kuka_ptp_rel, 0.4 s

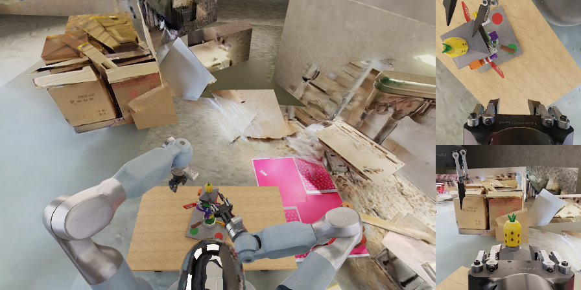R joints -142 -42 90 140 83 15 66, 467 -6 750, 88 43 -21, 44 -90 -1, 48. L joints 84 74 -62 -94 -50 -2 69, 471 151 804, 12 12 -99, -76 65 -1, 48. Camera -59 1 1676, 68 -3 -74, -1 -100 2

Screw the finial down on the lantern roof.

R: PTP_REL {A1 0.86, A2 18.39, A3 -9.73, A4 0.76, A5 -11.33, A6 2.26, A7 -20.22}
R: GRIP(47.7)
L: PTP_REL {A1 5.04, A2 3.69, A3 -4.59, A4 7.78, A5 -6.23, A6 7.98, A7 3.94}
L: GRIP(48.4)
